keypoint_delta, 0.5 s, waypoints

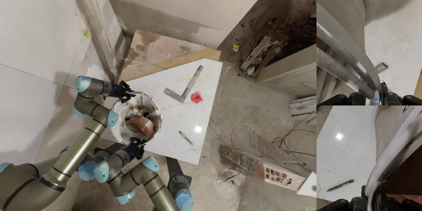R -94 876 -149, 48 83 27, -33 -12 94, 18. L -163 874 147, 62 78 0, -15 12 98, 22. Camera 1139, -1 100 8, 100 1 0

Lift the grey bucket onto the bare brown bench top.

R511447527490497525500501491 L498449519503497484498502528
